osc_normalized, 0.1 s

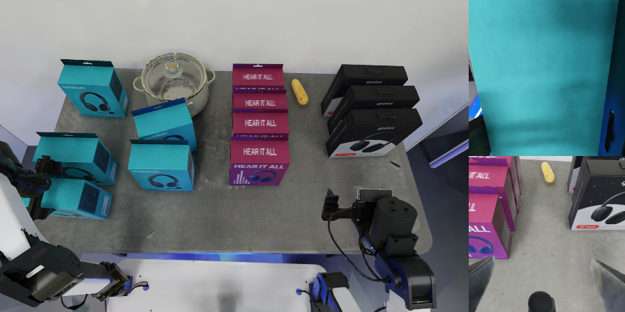R 214 -294 316, 79 2 -61, 3 -100 0, 88. L 220 466 192, 11 -3 -99, 99 -2 11, 79. Camera -9 -2 945, 44 -2 -90, 3 -100 4

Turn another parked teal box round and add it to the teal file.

[0.000, 0.000, 0.000, 0.000, 0.000, 0.000, -1.00, 0.048, 0.002, -0.009, 0.003, -0.020, 0.014, 0.12]
